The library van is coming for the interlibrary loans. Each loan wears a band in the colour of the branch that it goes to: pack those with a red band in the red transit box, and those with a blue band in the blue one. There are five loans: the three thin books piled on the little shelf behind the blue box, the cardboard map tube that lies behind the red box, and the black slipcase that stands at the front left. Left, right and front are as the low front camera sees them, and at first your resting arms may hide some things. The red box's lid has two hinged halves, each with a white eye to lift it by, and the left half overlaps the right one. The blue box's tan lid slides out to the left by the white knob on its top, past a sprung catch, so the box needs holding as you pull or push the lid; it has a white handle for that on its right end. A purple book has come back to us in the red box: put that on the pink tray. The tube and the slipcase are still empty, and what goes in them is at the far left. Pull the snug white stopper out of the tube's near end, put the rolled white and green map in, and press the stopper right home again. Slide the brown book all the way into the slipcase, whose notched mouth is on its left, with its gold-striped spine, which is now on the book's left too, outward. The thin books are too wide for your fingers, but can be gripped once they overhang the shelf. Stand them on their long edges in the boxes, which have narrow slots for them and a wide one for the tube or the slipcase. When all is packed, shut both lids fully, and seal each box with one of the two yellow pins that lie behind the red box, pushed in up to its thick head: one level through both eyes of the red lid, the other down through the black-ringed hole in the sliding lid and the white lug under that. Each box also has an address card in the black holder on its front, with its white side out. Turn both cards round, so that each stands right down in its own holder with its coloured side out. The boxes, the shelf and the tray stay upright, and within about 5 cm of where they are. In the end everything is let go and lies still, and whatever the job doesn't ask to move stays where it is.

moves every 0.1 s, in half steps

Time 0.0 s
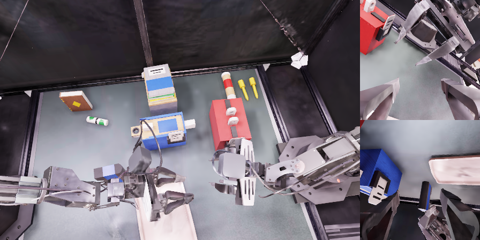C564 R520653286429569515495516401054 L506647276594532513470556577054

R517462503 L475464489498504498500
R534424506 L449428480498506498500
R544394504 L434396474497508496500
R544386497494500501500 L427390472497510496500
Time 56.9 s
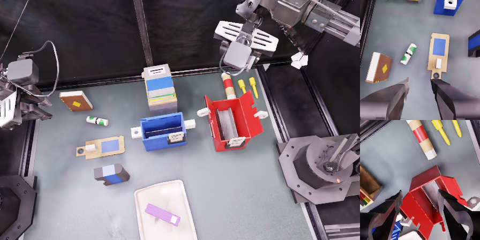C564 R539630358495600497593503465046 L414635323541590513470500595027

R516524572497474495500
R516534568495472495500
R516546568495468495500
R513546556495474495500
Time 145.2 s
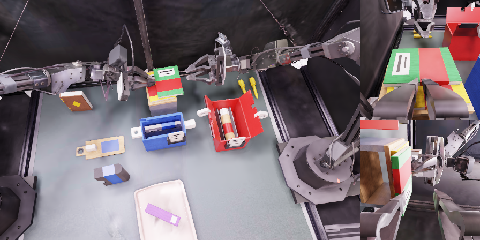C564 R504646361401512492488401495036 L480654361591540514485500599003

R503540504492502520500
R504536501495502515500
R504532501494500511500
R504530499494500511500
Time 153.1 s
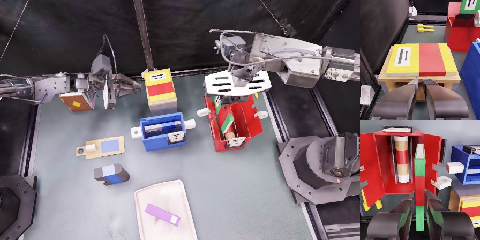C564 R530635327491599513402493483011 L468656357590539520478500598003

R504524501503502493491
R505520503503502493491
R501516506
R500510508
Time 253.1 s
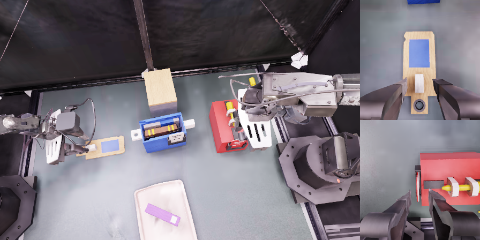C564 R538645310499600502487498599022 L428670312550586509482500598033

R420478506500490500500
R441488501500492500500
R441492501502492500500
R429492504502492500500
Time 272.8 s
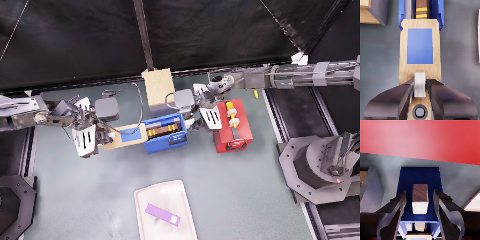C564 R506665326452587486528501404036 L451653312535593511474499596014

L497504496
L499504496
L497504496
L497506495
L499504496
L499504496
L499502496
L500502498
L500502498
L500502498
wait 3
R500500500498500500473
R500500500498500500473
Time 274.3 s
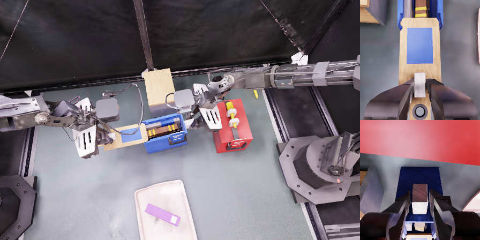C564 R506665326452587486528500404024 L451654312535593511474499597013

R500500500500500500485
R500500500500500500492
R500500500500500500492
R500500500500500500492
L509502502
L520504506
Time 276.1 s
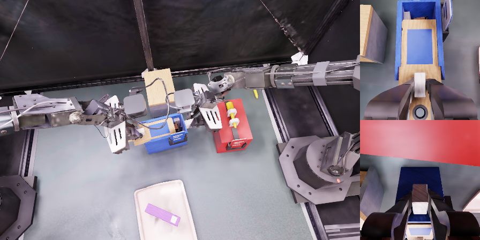C564 R506665326452587486528500404018 L472656317547587514474499596013

L537488513
L531488514
L527488513
L520488510
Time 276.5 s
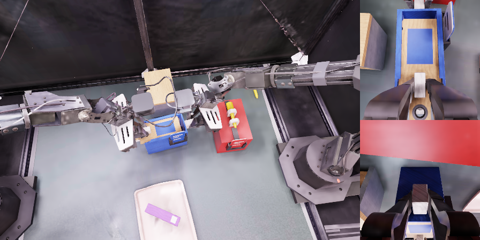C564 R506665326452587486528500404018 L476656318547587514474499596013

L522486510
L522488510
L524486509
L524488509
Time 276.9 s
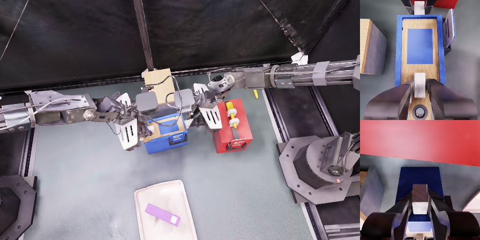C564 R506665326452587486528500404018 L478656319547587514474499596014

L518486507
L518488507
L516486507
L515488505
L516488507
L516488507
L516486507
L516488507
L516488507
L516488507
L516488507
L516488507
L516486507503500495490
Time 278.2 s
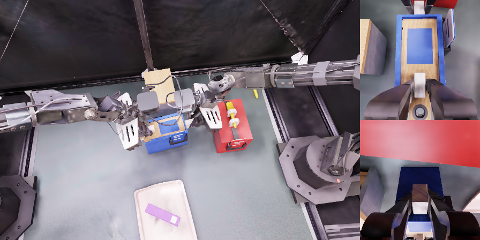C564 R507665326452587486528500404018 L478656319546588513474499596013

R498500498500500500516 L516486507503500495514
R498500498500500500516 L516486507503500495513
R498500498500500500510 L513488506503500495510
R497498496 L504488507
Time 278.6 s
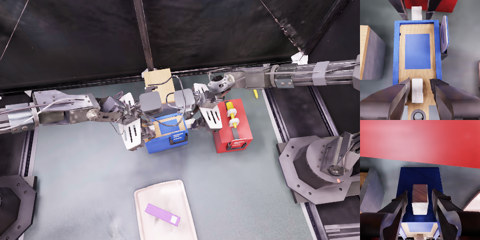C564 R507665326452587486528500404032 L480656319548587514475499597025

L500494508
L498494509
L497494505
R498454498 L495458505
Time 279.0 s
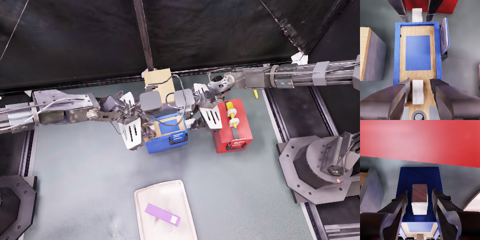C564 R507665326453587486528500404032 L481655319548587514474498597025

R500410498 L493416505500498498500
R501372504 L471392508502500487500
R505364507505494503500 L453390509504502481500
R527402521506484499500 L439408512506502476500
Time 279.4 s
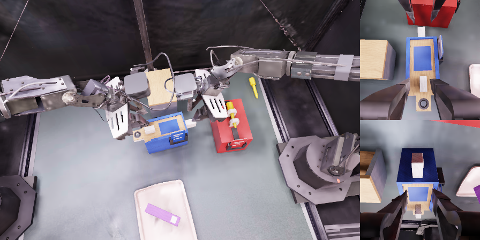C564 R507649326453587485529499404032 L478639320553583515475499597025

R544442536509476496500 L432434507502502479500
R552468545509478494500 L439452502500502482500
R552480545509476496500 L441454501500502482515
R554488544509474496500 L439454502500502482515
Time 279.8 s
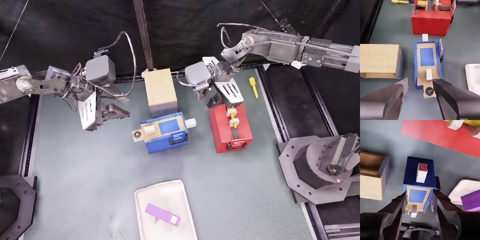C564 R517643332460590482546502411032 L466626322565574516477499597035

R551492541507476496500 L444458503500502482509
R558494546509474494500 L463480499498502490500
R565496548511470494500 L483500495
R553494540507478495500 L492512491
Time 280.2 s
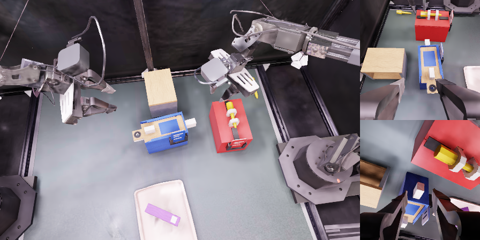C564 R527643339468592480561504421032 L461620323570569517478499597040

R553494542509478494500 L495514493
R560496545511472494500 L496514493
R551496539507476495500 L497514495
R555496542507476495500 L497512496
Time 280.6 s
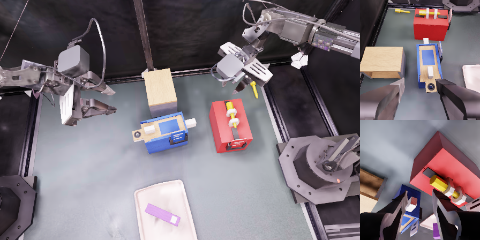C564 R536643345474595480573506432032 L460621322570570516478500598040

R560500545509472492500 L497506496
R553502539507478493500
R557502540507478493500
R562502545509470492500
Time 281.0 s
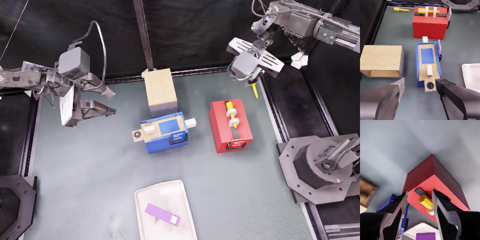C564 R546644352482597482584506446032 L460622322570570515478500598040

R554502538507476493500
R557504542506478491500
R562504543508472490500
R554504538507478493500
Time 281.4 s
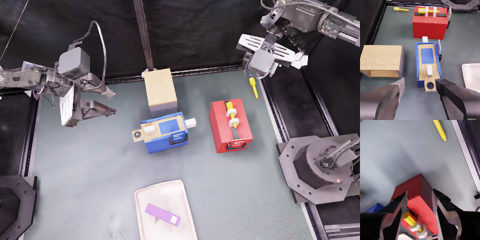C564 R555645358489598485592504461032 L460622322570570515478500598040

R557510540507476493500
R560518543507468493500
R545516534505478493500
R541530533505476495500
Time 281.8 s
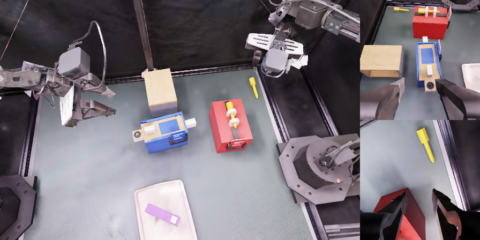C564 R563647364495599487597502475032 L460622322570570515478500598040

R539548533505466495500
R536570528501464496500
R529578521499470494500
R519574513499474496500
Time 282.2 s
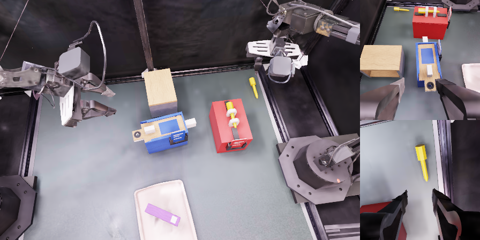C564 R567658370499599490600501498032 L460622322570570515478500598040

R514564507499478496500
R511552504498482498500
R509544502498486498500
R510536500498490498500
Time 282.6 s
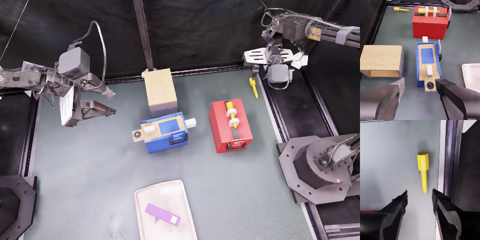C564 R567666371500600491600501509032 L460622322570570515478500598040

R510530500498492498500
R510526500498492498500
R510524498495492497500
R512522498495494497500
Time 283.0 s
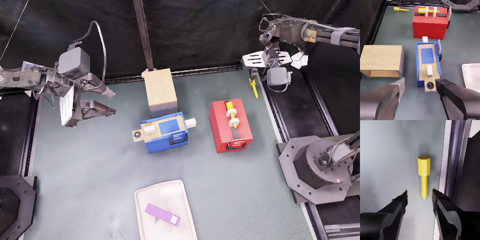C564 R567670372501600490599501514032 L460622322570570515478500598040

R510520498498494498500
R510520498498494498500
R510514498
R511510496
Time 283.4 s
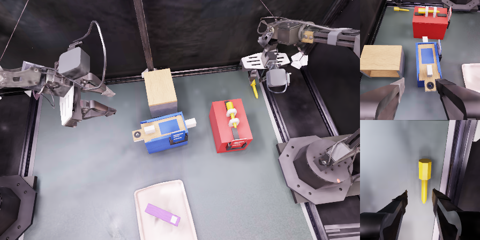C564 R567672372501600490599501516032 L460622322570570515478500598040

R511506496
R511504496
R511504494
R511504496
R509504496
R507502496
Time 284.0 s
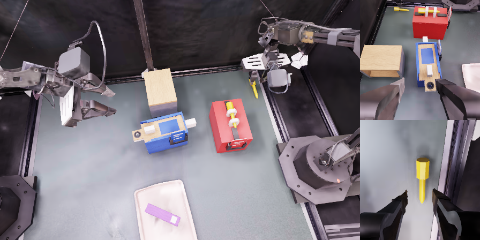C564 R568673372501599490599500517032 L460622322570570515478500598040

R504500497
hold
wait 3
R498514502
R500524502
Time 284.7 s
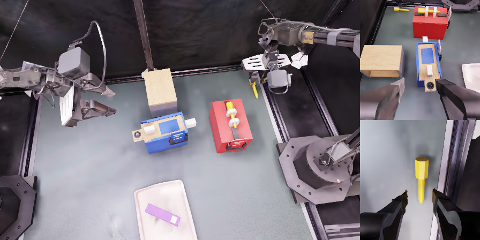C564 R568674372502599489599500517032 L460622322570570515478500598040

R500530502
R500520502
R498516500
R498516502
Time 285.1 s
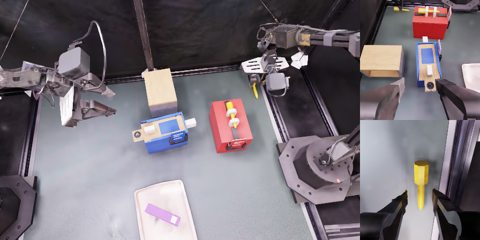C564 R568677372502599489599500517032 L460622322570570515478500598040

R498518500
R498520500
R498520500
R498516500
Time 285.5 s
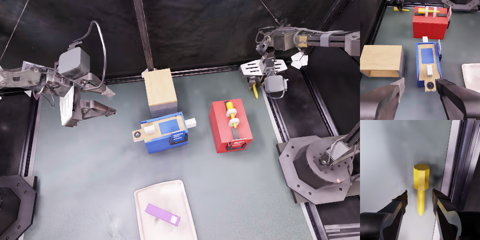C564 R568681372502599489599500517032 L460622322570570515478500598040

R498510500
R500504500
hold
hold
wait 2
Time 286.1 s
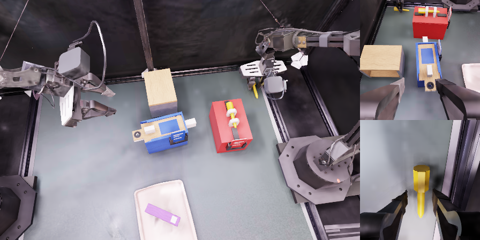C564 R568682372502599489599500517032 L460622322570570515478500598040

R500502500500500500469
R500502500500500500469
R500500502500500500483
R500500500500500500493
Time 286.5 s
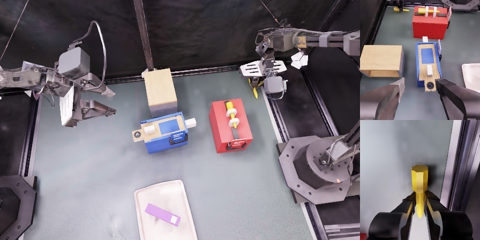C564 R568682372502599489599500517009 L460622322570570515478500598040

R500502500500500500493
R500500500500500500493
R500470500
R500442498
R497414505
R496432509
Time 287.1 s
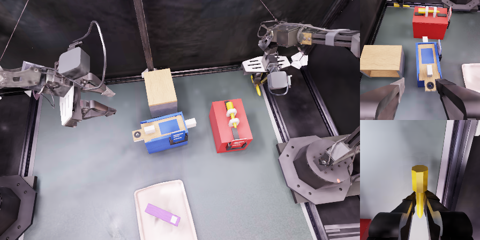C564 R569675371503599487599500517009 L460622322570570515478500598040

R486430503509496504493
R479422498513492506493
R470410494518490507493
R475434495513492506493
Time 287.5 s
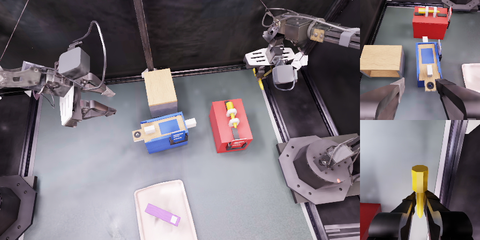C564 R567663369501600493598501520009 L460622322570570515478500598040

R467438490517488505493
R460432485522484506493
R451424479524482509493
R451428471524480509493
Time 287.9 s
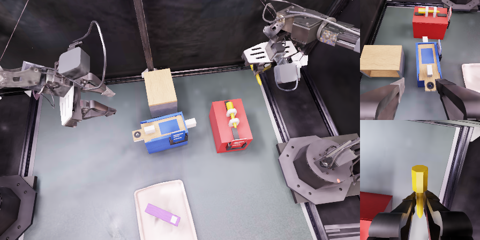C564 R561652367497600504596502529009 L460622322570570515478500598040

R453430469524480509493
R453434469522480510493
R451436467522480510493
R446440464522478510493
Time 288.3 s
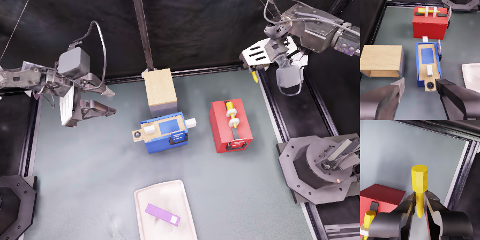C564 R554642362491598515592502539009 L460622322570570515478500598040

R448446463520478510493
R445454460518478511493
R440456457519476513493
R441462459516476511493
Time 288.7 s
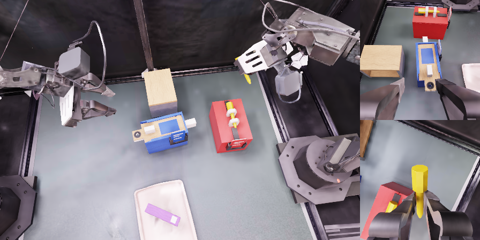C564 R545634355483595525585502552009 L460622322570570515478500598040

R440470455514476511493
R435474452515474513493
R437478451513474512493
R437484449511474512493
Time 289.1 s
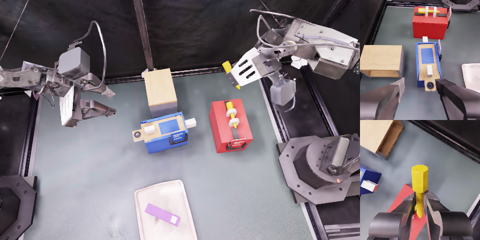C564 R534629346472591529575502566009 L460622322570570515478500598040

R434490446511474512493
R434492446509474513493
R434494446509472513493
R434498444509472513493
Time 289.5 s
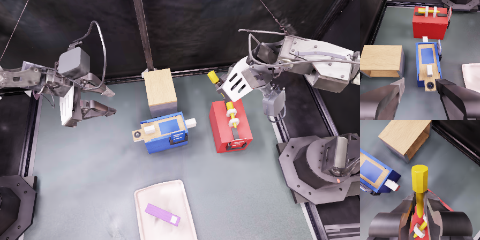C564 R523628337461587528563503577009 L460622322570570515478500598040

R434498444509472513493
R431498442508472511493 L516494491493498493500
R431500440508472511493 L531486482486498489500
R431500442508472511493 L542480475481498485500
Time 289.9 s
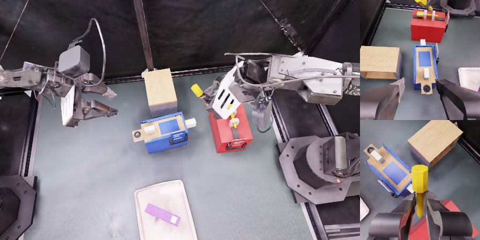C564 R513629328451584525550503587009 L462621321572568513477506597040

R431496442509470513493 L549476470480498484500
R429494443507470513493 L551474469480498484500
R434492444507472513493 L547474472481500485500
R449488459506482511493 L535478481487500488500
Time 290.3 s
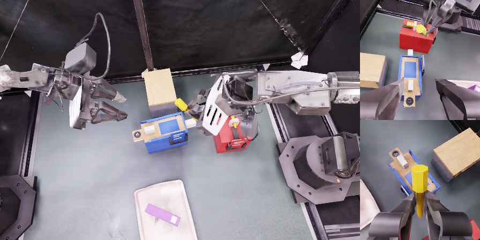C564 R504630320444580520537502593009 L468618316577563507476518595040

R456486464506484511493 L531482484490500490500
R459486469504484509493 L529484484490500492500
R459484469504486509493 L527484484490500492500
R462486471504488509493 L526484487493500493500
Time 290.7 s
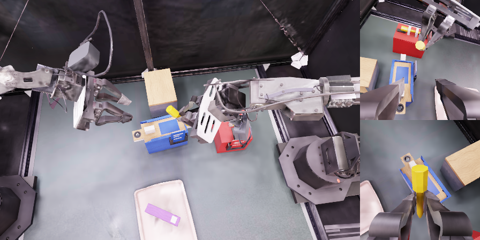C564 R498630315440578518529500596009 L472616314580560504477525594040

R466486474504488507493 L522486489495500493500
R471484477502490508493 L520486490495502493500
R474484481502492508493 L518488490495502495500
R473484479502492508493 L516488491
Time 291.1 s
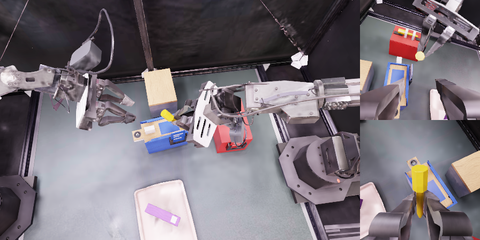C564 R495630313438576516524500597009 L474615313582557502477530593040

R475486478502490508493 L518488490497502495500
R475484478503490505493 L516490491497502495500
R480484484501494506493 L513490493
R485484487501496506493 L511492494
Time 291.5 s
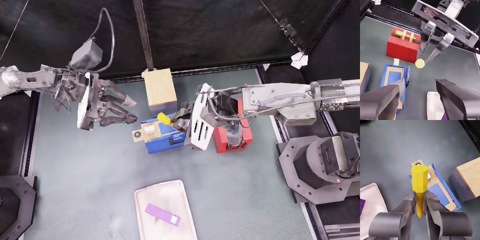C564 R493630311436576514521499598009 L475614312583556501477532592040

R488484490501496506493 L509494496
R488486490 L509494496
R490486492 L507494496
R490486492 L507494496
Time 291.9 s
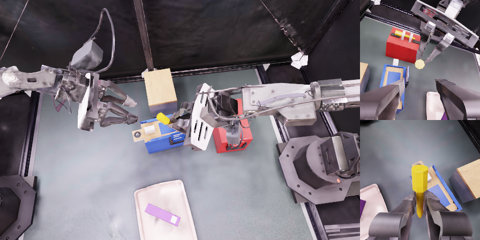C564 R492630311436575514521499598009 L476614312583556501477532592040

R490488492 L507494496
R495492493 L504496499
R498496498
hold
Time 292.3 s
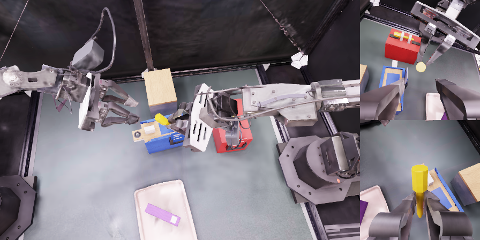C564 R492629310434574514520499598009 L477613312583555501478532592040

hold
hold
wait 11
L524514497503500504500
L540528496503502505500
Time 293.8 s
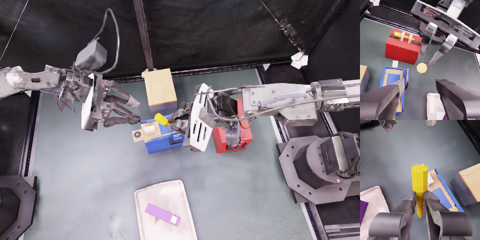C564 R492628310434574514520499598009 L477614312583556501478531593040

L540524494503502505500
L534522497
L531518502
L529518500502498502500
